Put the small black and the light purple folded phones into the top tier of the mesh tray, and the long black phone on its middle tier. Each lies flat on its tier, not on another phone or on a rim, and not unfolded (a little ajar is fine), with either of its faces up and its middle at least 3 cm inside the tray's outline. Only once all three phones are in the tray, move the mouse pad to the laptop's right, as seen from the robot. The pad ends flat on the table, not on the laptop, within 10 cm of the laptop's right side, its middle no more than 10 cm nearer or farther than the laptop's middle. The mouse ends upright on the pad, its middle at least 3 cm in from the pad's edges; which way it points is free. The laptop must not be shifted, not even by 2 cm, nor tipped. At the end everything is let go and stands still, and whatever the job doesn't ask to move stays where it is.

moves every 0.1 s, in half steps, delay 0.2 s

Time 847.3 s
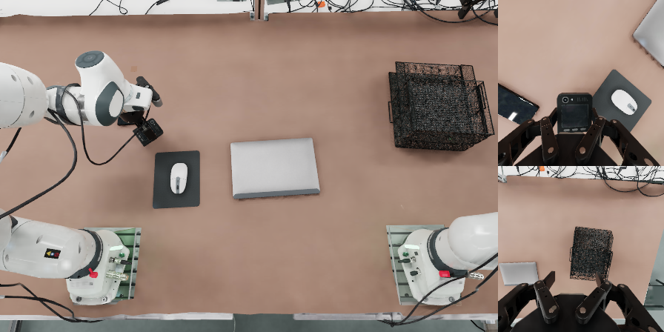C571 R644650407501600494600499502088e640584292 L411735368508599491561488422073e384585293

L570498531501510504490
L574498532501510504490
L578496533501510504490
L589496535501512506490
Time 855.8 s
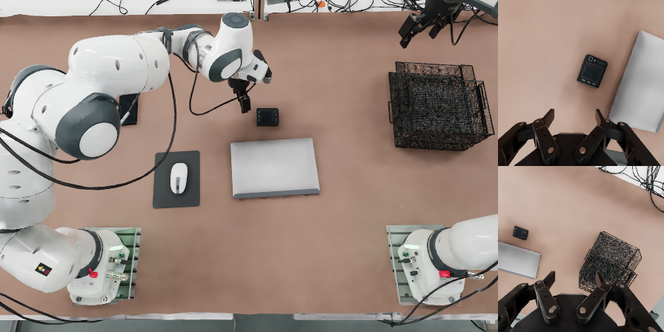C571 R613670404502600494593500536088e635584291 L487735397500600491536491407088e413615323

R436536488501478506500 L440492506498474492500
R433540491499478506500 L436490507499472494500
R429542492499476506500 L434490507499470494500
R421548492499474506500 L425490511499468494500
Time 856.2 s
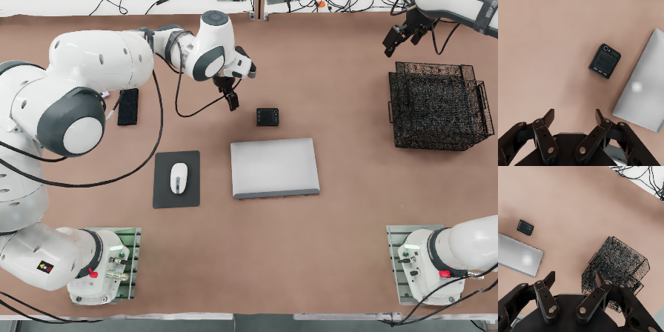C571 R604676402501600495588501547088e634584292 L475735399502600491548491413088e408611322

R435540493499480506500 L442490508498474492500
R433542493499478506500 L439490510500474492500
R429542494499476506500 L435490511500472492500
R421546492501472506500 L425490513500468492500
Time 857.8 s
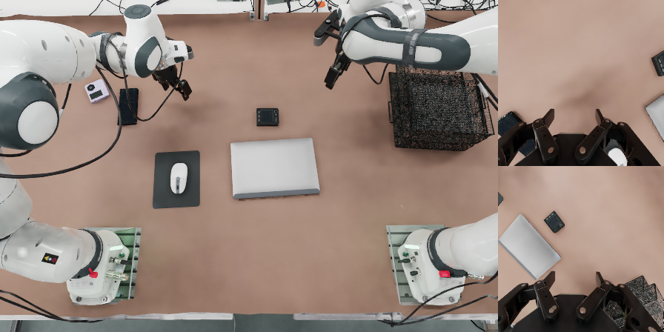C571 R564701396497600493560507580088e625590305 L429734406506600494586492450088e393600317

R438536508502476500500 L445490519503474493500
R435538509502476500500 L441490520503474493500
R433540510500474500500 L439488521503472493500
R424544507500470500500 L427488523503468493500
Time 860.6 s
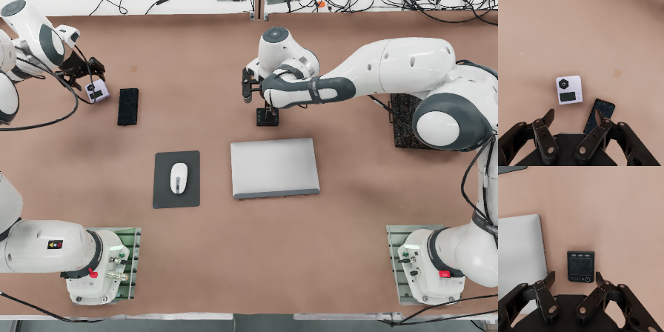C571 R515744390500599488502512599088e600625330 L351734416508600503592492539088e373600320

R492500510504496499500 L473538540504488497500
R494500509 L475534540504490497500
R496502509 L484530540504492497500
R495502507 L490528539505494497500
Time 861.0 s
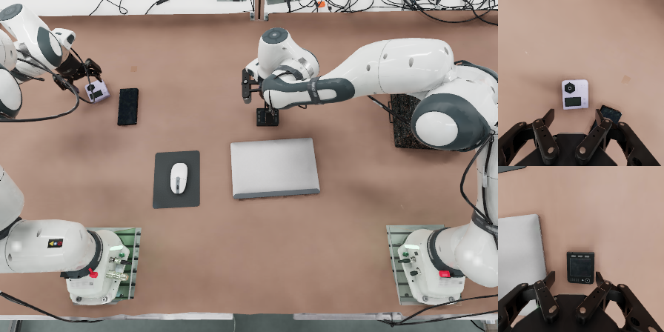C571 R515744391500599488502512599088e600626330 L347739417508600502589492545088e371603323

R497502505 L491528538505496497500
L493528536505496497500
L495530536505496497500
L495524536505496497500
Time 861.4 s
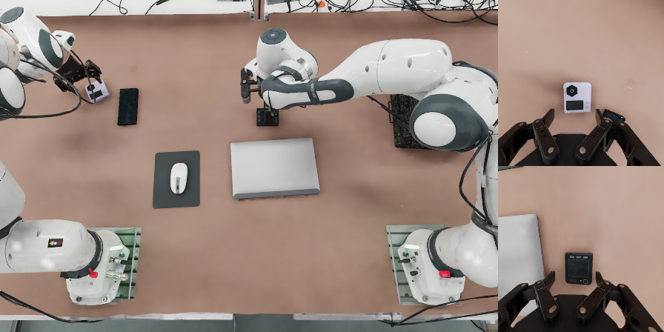C571 R514745392500599490501510599088e599626330 L346742417508600502588492546088e371605325

L497520535505498497500
L497514535
L497510535
L497510535
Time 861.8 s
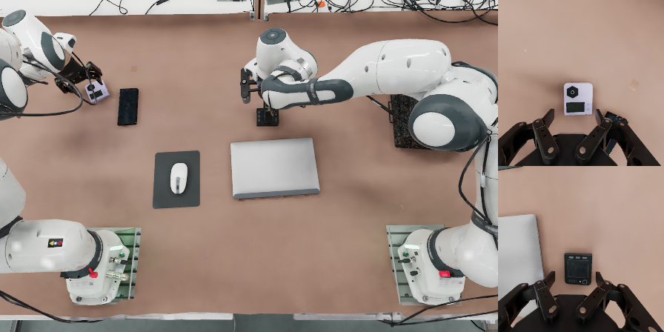C571 R514745392500599490501510599088e599627330 L346744417508600503588492547088e371606326

L499510533
L498510529
L498510521
L500506512
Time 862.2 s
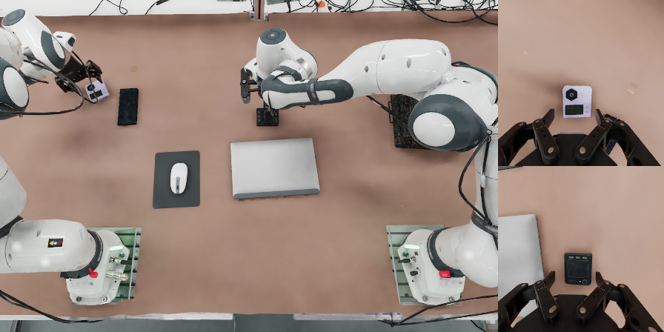C571 R514745392500599490501510599088e599627330 L345744420509600504587490548088e371607327

L501502506
hold
L504494497
L503494495
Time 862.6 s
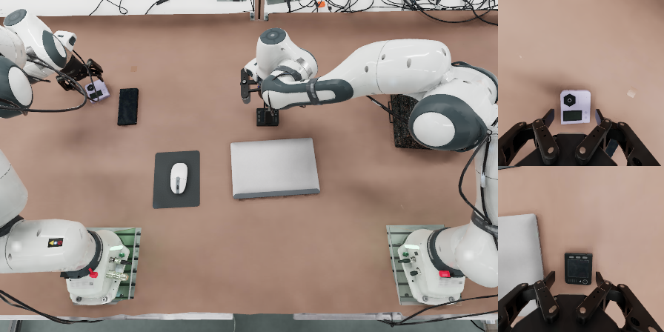C571 R515745392500599490501510599088e599627330 L345745422509599505587489547088e370609328

L503496495
L501496494
L501496494
L501496494
L501496494
L501496494
L503496493
L503496495
L503496493
L501496496
L501498496
hold
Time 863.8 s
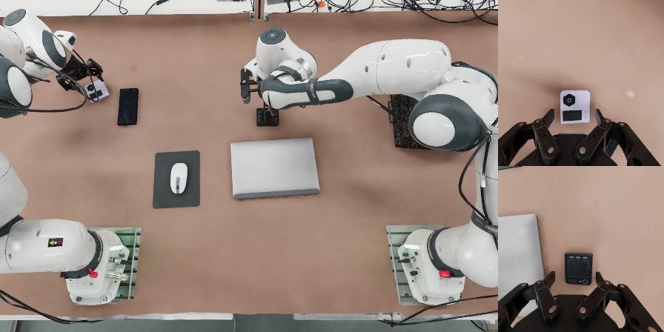C571 R514745392500599489501511599088e599627330 L345745422510599505587489547088e370609328

hold
hold
hold
hold
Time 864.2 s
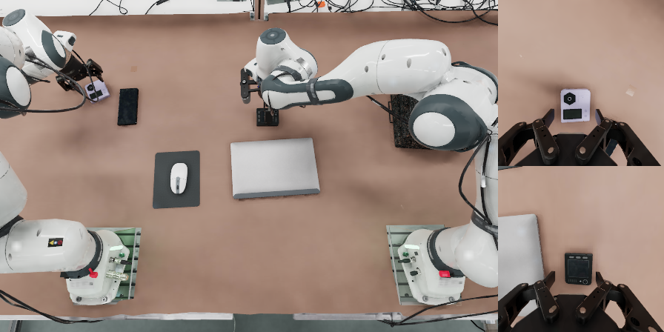C571 R515745392500599490501510599088e599627330 L345745421510599505587489547088e370608328

R502514500 L502516502
R504526501 L504526501
R504536501 L506536501
R504540501 L502536502
R503542504 L499538504
R499540504 L495538507
R497538507 L494538509
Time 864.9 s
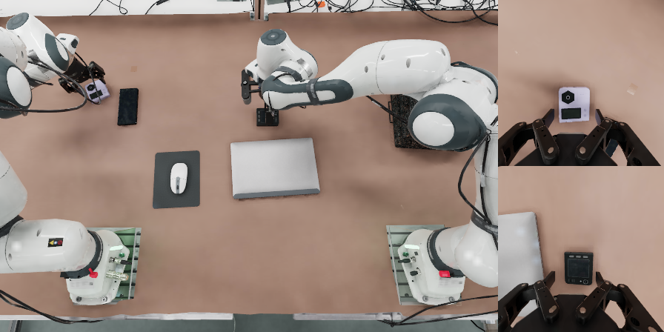C571 R516747391501599488501512599088e599628331 L347747420510599505587489547088e370609328

R494538509 L494538509
R494538509 L494538511
R494536511 L494536511
R494532511 L495530513
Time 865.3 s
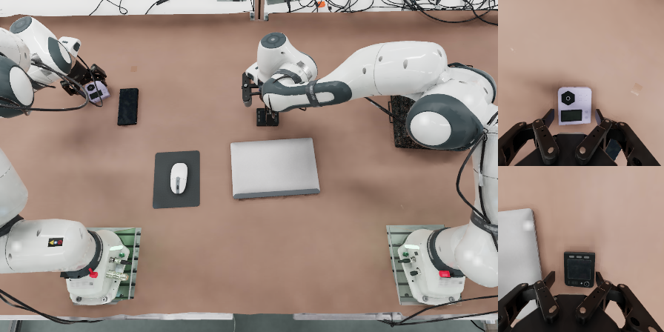C571 R516750390501599488501512599088e599629331 L347750420510599505587489547088e370610329

R495526513 L495524513
R493522514 L495518515
R493520514 L495516515
R493518514 L495516515
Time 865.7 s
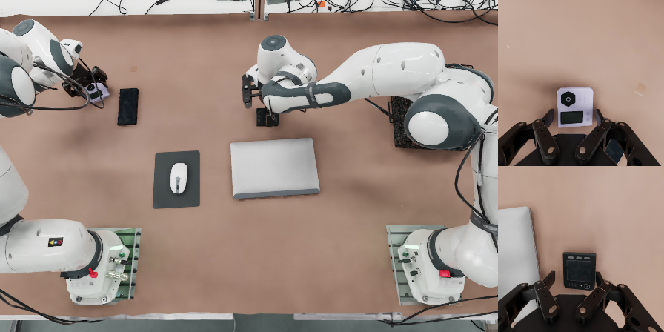C571 R516751390501599487501512599088e599630332 L347752419510599505587489547088e370611330

R493518514 L495516515
R494518511 L495516515
R495514507 L497514513
R495508505 L498510509
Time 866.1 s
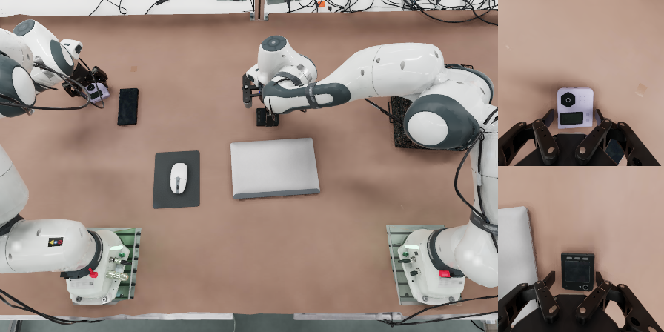C571 R516753391500599489501511599088e599630332 L346753420510599505587489547088e370612331

R495502503 L499504504
R496496501
R498496498 L500494498
L501494496
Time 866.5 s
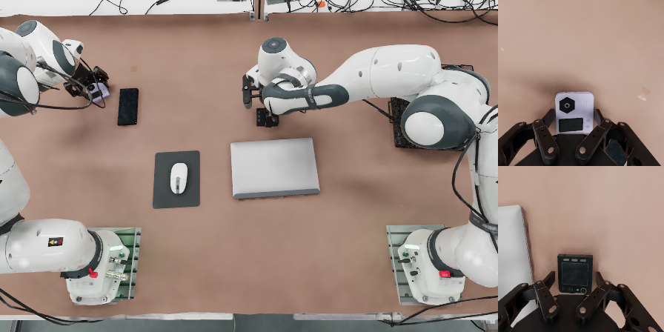C571 R515754392500599489501511599088e598632332 L346755422509599505587489547088e370613332

R504498497 L501496496
R504498499 L501496496
R504498499 L501496496
R504498497 L501496496
R502498498 L501496496
R502498498 L501496496
R502498498 L501496496
R502498498 L501496496
R502498498 L501496496
R502498498 L501496496
R502498498 L501496496
R502498498 L501496496
L501498496
L503498493
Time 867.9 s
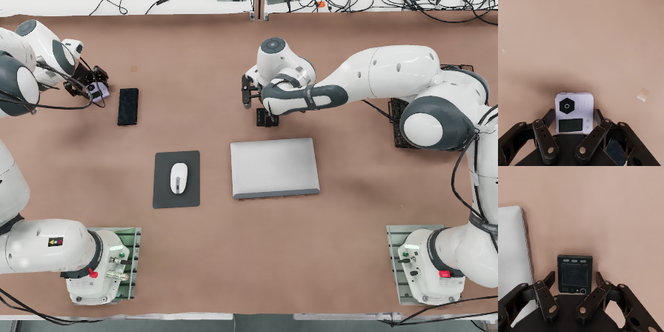C571 R515754392500599490500510599088e598632332 L346754422509599505587489547088e370613332

L501500496
L501500496
hold
hold
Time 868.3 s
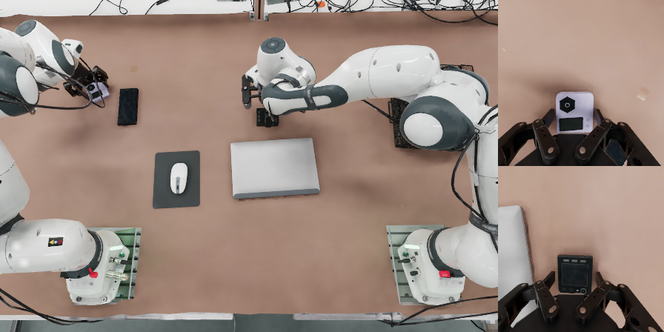C571 R515754392500599490500510599088e598632332 L346754421509599505587489547088e370613332

hold
hold
R500498498500500500460 L500500500500498500460
R500498498500500500460 L500500500500498500460
R500500498500500500460 L500500502500498500460
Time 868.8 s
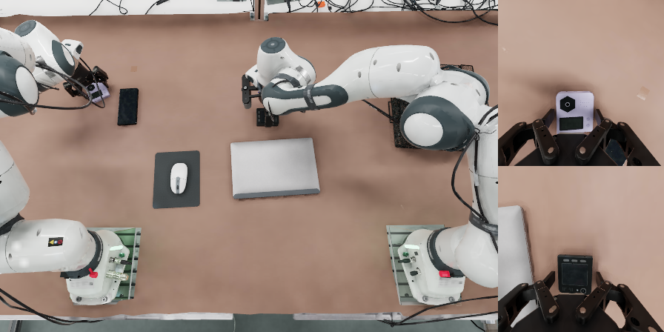C571 R515754392500599490500510599088e598632332 L346754421510599505587489547087e370613331

R500500498500500500460 L502506500498498500460
R500500498500500500460 L501504504500500502460
R500500498500500500460 L499502504500500502460
L499502504
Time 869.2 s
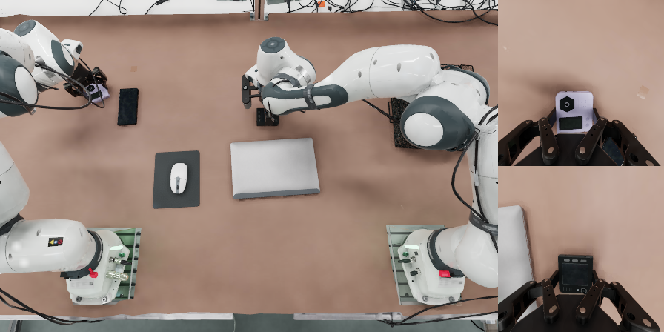C571 R515754392501599490500510599073e598632332 L346754421510599505587489548077e370613331

L499502504
L499502504
L499502504
L499502504
L499502504
L499502504
L499502504
L499502504
L499502504
L497502505
L495502503
L495502503
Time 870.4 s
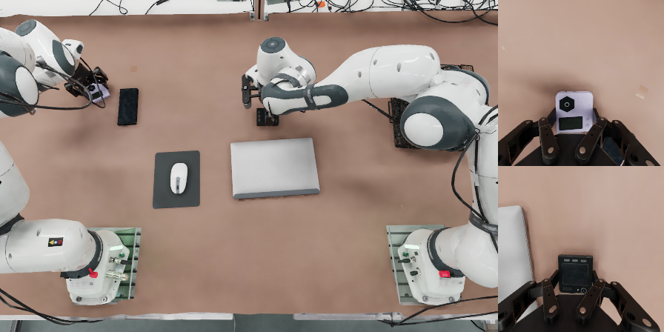C571 R515754392501599490500510599073e598631332 L347754421510599505587489547077e370613331

L495502503
L495502503
L495502503
R502480500 L495482503
R502460500 L496462503
R516426499 L514430497500498500490
R531396500 L535402491
R553388497 L563398479
R568394494 L583402467497498496490
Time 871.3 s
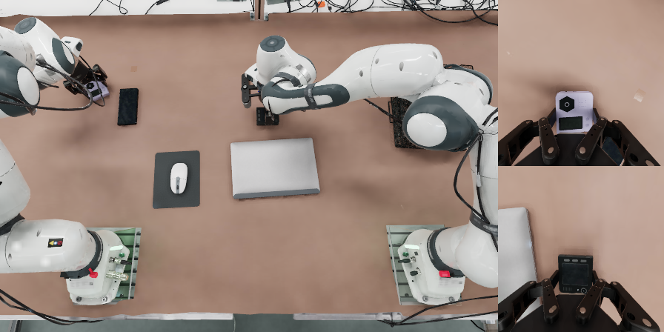C571 R516748392501600491500509600073e600627330 L347750423508600506587490549077e372611330

R580406490495504503490 L593416455
R563434489495502505490 L572440451495498497490
R565444489495500505490 L571454449495498497490
R569450488495500505490 L573462448495498497490
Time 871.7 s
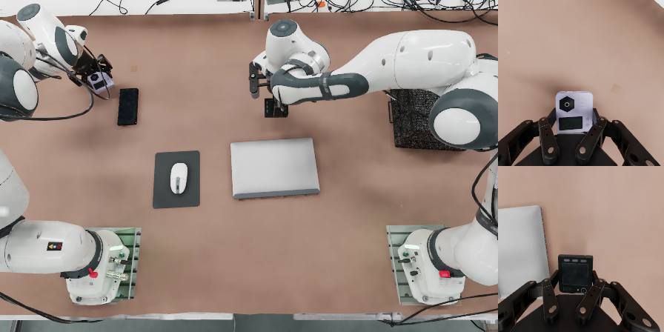C571 R525734392502600492502508600073e605616327 L359740424508599507586489550077e376606326

R575446489495500507490 L584464450
R558454494497500507490 L568466455
R562452495498498509490 L573468457
R564452495498498509490 L575470458498500498490
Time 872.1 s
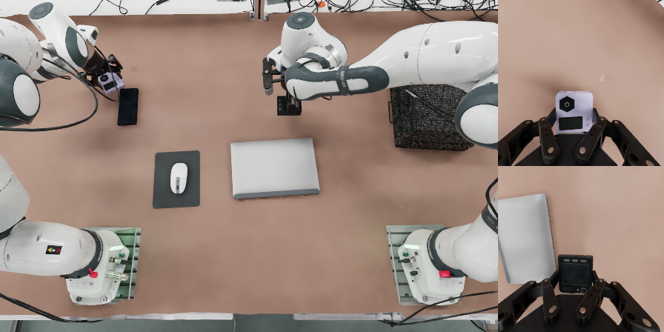C571 R536729390504599490503510599073e612608323 L370738421508599506585490551077e380603323

R573450495498498509490 L585472458
R557458499500500508490 L570474461
R561456500500500510490 L574474462502498498490
R563454499502498510490 L576474462
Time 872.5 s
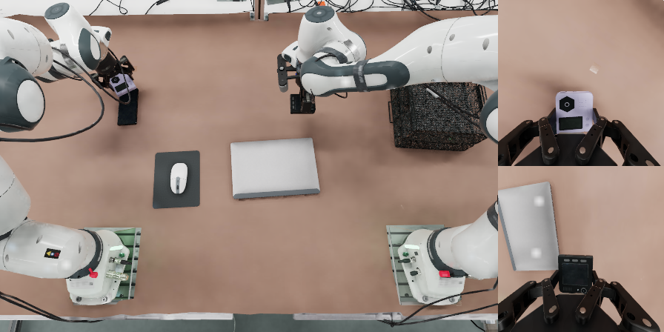C571 R547724389504599489503511599073e617602319 L382738419508600505585491552077e384601321

R573450499500498510490 L586474460
R557456501502498508490 L570474463
R562454502502500508490 L574472462500500498490
R561452500502500510490 L576472462
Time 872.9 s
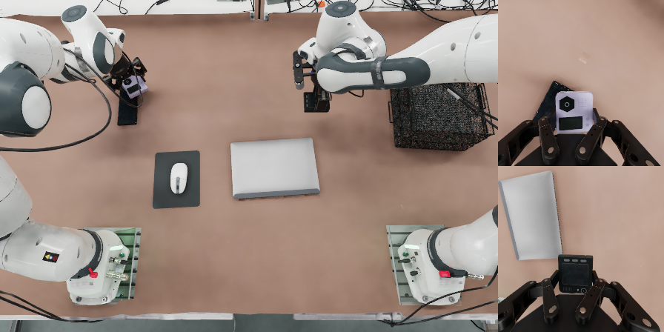C571 R558720388504599488504511599073e622596314 L393738417508600505584490553077e388601319

R569450500502498510490 L584472460500498498490
R556456503502498510490 L568474464
R560452504504498509490 L572474463
R562450504504498509490 L574474462502500498490
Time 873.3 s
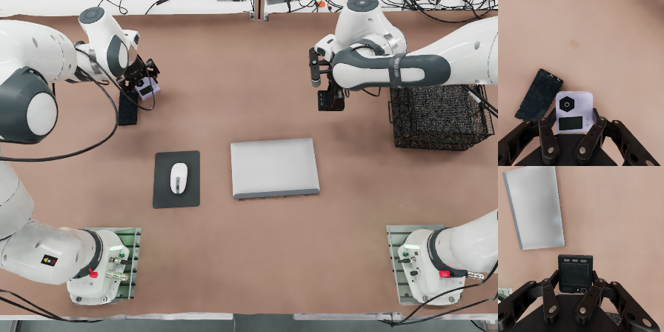C571 R569716387503599488504512599073e626592308 L405738415508600505583491555077e392600318

R570448504504498509490 L582474463
R555454507504498507490 L566474464
R561452508504500507490 L568474464502500498490
R565450507502500508490 L570474465500498498490
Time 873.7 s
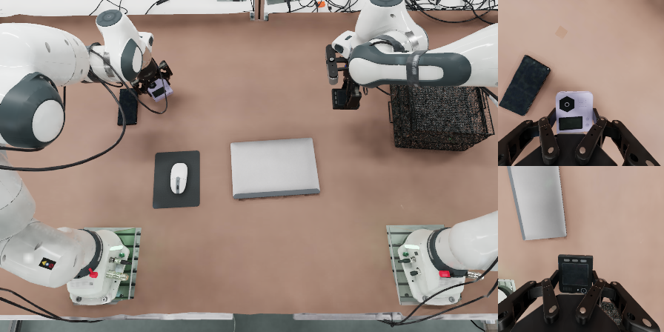C571 R580712386503599488504511599073e629588302 L417738413508600505583490555077e395600317

R577446505502500508490 L580474463
R562452506502498508490 L565474468
R564450505501498506490 L570474472502500498490
R568450504501498506490 L573474477
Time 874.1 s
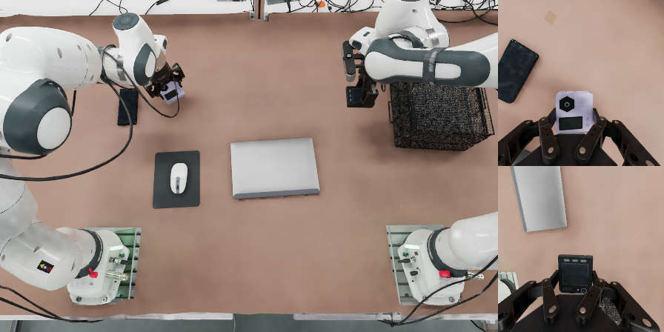C571 R591708386502599488506511599073e631585296 L428738410508600505582491557077e399600315

R577450505502498508490 L583476477502498498490
R560456506504498507490 L567476480
R564456505504498507490 L570480482
R568456504504498507490 L574484483500500500490
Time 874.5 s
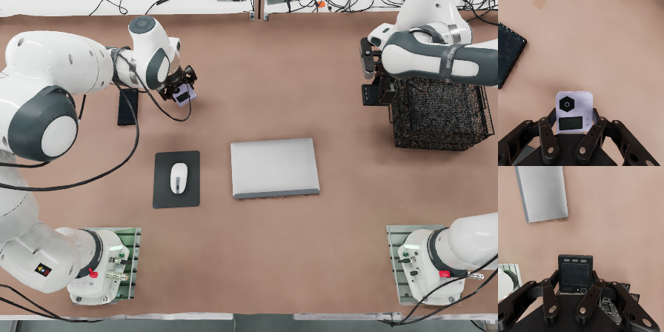C571 R602704385503599488506512599073e633584290 L440736407508599506581490558077e402600314

R578454504502498508490 L582486481
R563458508502498508490 L568490484
R565460507504498507490 L572492483496500501490
R569462506504498507490 L574494485496498501490
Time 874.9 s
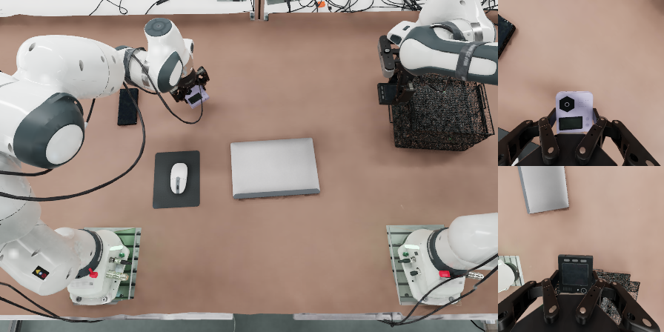C571 R614702384503599488506512599073e634582286 L451735405508599508580489558077e406601312

R579462506504498507490 L583492485
R563464508504498507490 L567492486
R567466507504498507490 L571492486
R569468508504498507490 L572490483496500501490
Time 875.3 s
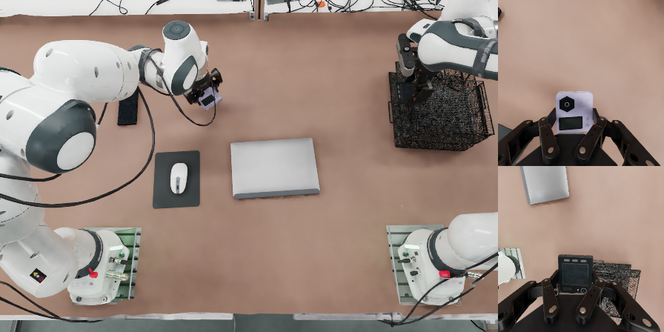C571 R625700383502599488507512599073e636582283 L463736403508599508579489560077e411603312

R581468506504498507490 L582490483496498501490
R565470509504498507490 L566490484
R571470508503498505490 L571490486
R575472509505496505490 L574492485496500501490
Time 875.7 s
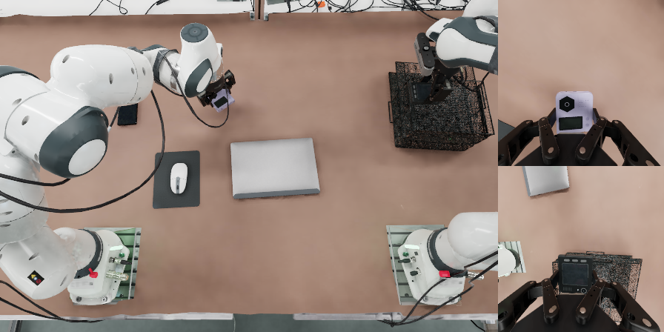C571 R636699382501599488508512599073e637581281 L474736401508599508579488561077e415606312

R586474509505496505490 L583492485
R571474510505496503490 L567492486496498501490
R578474511505496503490 L571496486
R582476512504496501490 L573500487
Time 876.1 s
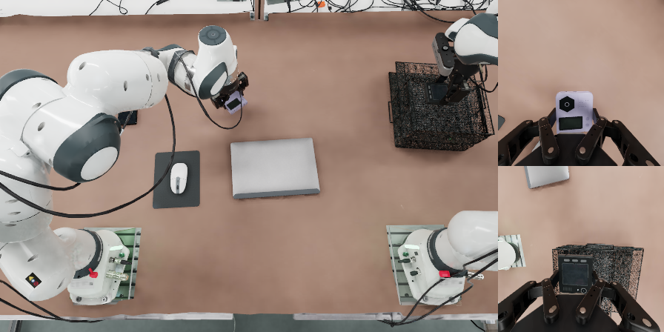C571 R647698381500599487508513599073e638581280 L486736399509599508578488561077e420609311

R594476509504496501490 L581504486
R580476512504496501490 L565502489496500501490
R586482513504496499490 L565512491
R591486514504494499490 L565522491496498501490
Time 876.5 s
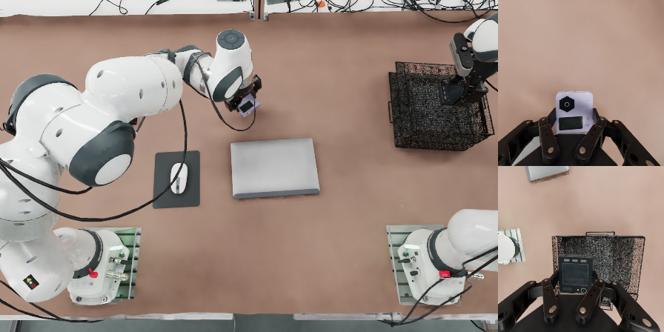C571 R657698380498599488509513599073e640581280 L497737397509599508577488562077e425613312

R603492516504494497490 L571532490
R586492519504494497490 L556524493
R572520524504494497490 L544532495
R559548529504494497490 L532538498496498503490
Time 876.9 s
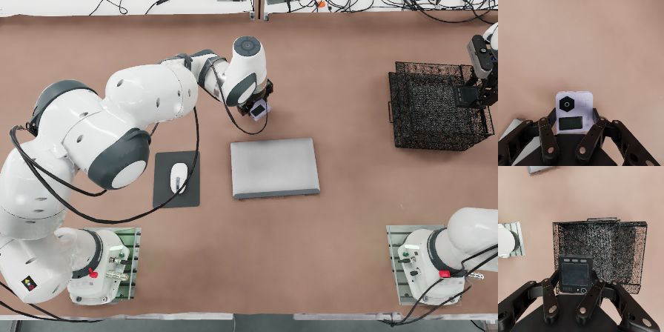C571 R668698377497599488510512599073e641581280 L507742395509599508577488563077e429620312

R553568530504494497490 L524542499
R546560527503494495490 L518530500
R538554527503494495490 L513522502
R532544528504494497490 L507514503
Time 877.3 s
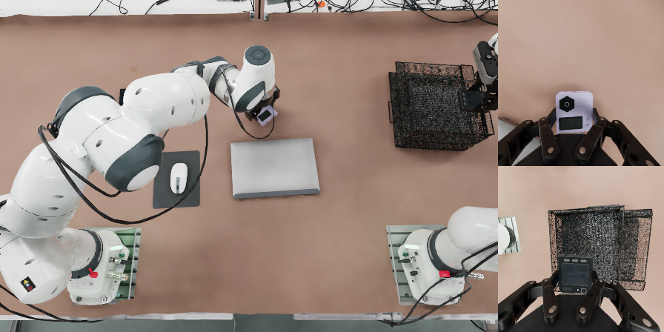C571 R673706377497599488510512599073e643582284 L511750394508599508576489564077e433626313

R528538529504494497490 L503508504
R528532529504494497490 L500504502
R526526527505494497490 L500502502
R526522527505494497490 L502498502
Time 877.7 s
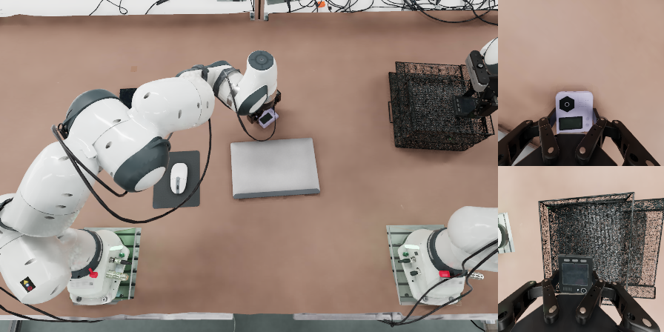C571 R673714377497599487510513599073e645583288 L512754394507599508576490564077e435629314

R526518527505494497490 L500498502
R526514527504494497490 L500498502
R526514527504494497490 L500498502
R528514527504494497490 L500498502
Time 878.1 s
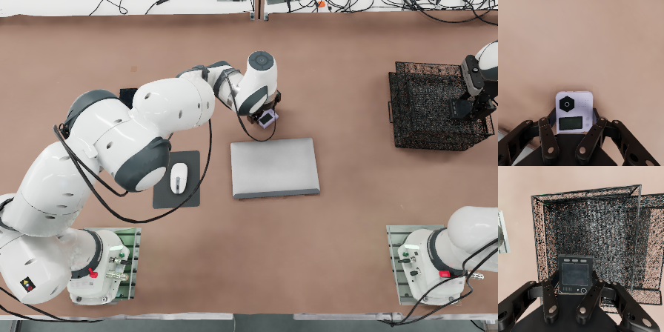C571 R673718377497599488510512599073e646584291 L512754394507599508576490564077e435630314

R528512527504494497490 L500498502
R528506527505494497490 L500498502
R526502527505494497490
R526498527505492495490
